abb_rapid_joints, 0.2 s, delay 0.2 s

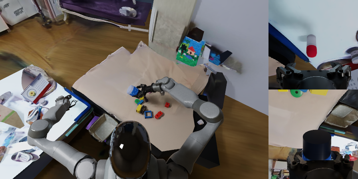R joints -122 -55 79 81 -87 5 43, 583 9 254, 14 81 -57, -98 18 1, 77. L joints 142 26 -75 -65 54 -7 25, 638 676 45, 61 42 -67, -52 85 6, 95. Camera -92 -14 1265, 57 2 -82, 3 -100 0
T_ROB_R: MoveAbsJ [-122.1,-54.5,79.0,80.6,-87.3,4.7,43.2], vmax, fine, tool0;
T_ROB_R: g_MoveTo 76.8;
T_ROB_L: MoveAbsJ [141.6,25.7,-74.7,-65.0,54.2,-7.1,24.7], vmax, fine, tool0;
T_ROB_L: g_MoveTo 95.3;

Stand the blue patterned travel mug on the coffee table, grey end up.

T_ROB_R: g_MoveTo 35.4;
T_ROB_L: MoveAbsJ [135.6,28.6,-77.3,-72.9,45.1,-16.0,16.2], vmax, fine, tool0;
T_ROB_L: g_MoveTo 96.2;
